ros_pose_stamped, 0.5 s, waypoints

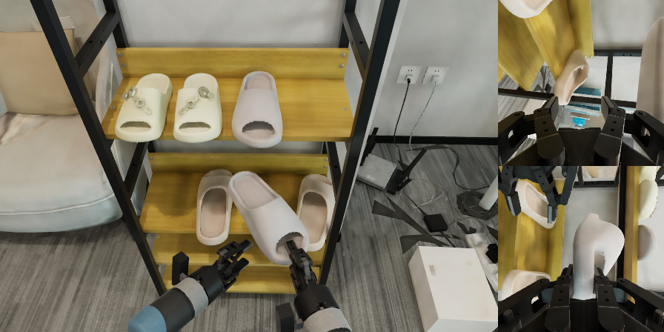R 566 -75 707, 95 30 -13, 11 6 99, 21. L 616 29 606, 75 -61 -26, 22 -14 97, 55. Camera 151 -9 1401, 69 3 -72, 4 -100 -1
right_pose: {position: {x: 0.5658, y: -0.0752, z: 0.7073}, orientation: {x: 0.435, y: 0.612, z: 0.528, w: 0.397}}
right_gripper: {position: 0.0211}
left_pose: {position: {x: 0.6164, y: 0.0285, z: 0.6057}, orientation: {x: 0.711, y: 0.351, z: 0.252, w: 0.555}}
left_gripper: {position: 0.0551}

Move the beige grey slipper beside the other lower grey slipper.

right_pose: {position: {x: 0.5322, y: -0.1084, z: 0.7590}, orientation: {x: 0.469, y: 0.590, z: 0.501, w: 0.425}}
right_gripper: {position: 0.0000}
left_pose: {position: {x: 0.6411, y: -0.0440, z: 0.5571}, orientation: {x: 0.649, y: 0.410, z: 0.332, w: 0.549}}
left_gripper: {position: 0.0552}
